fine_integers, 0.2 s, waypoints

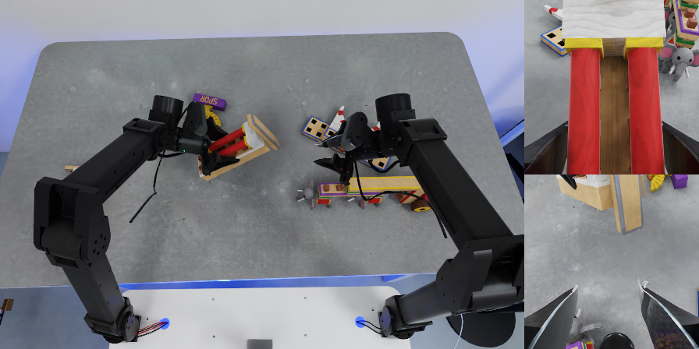R 357 -145 173, 20 74 -64, 95 -31 -8, 46. L 400 63 117, 7 -86 -50, -98 -16 13, 63. Camera 5 -8 847, 41 0 -91, -1 -100 0
35653,-14533,17266,-19965,-13864,-8687,4559,39977,6262,11719,17556,-13749,8743,6328

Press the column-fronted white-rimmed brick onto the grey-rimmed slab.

34047,-16732,17200,-21753,-12118,-8890,4524,39969,5780,11767,18537,-11771,7539,2216
